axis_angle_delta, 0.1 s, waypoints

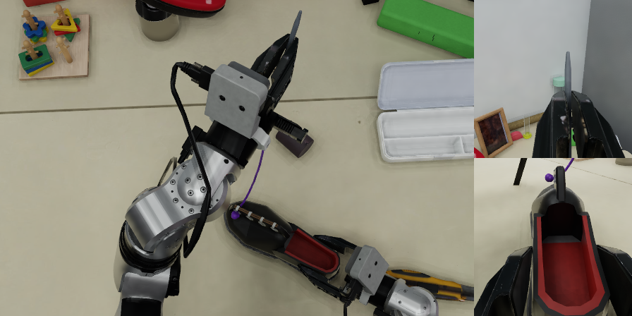R 250 -90 36, 52 83 -18, 85 -53 -1, 49. L 383 -30 416, 83 -53 17, -54 -84 2, 5. Camera 66 31 930, 36 -1 -93, -3 -100 0

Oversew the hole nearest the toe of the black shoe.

right position: 0.0 0.0 0.1; rotation: -0.41 0.34 0.85 0.5; gripper: 0.7
left position: -8.5 3.3 -0.6; rotation: -0.02 -0.29 -0.96 11.1; gripper: 0.0
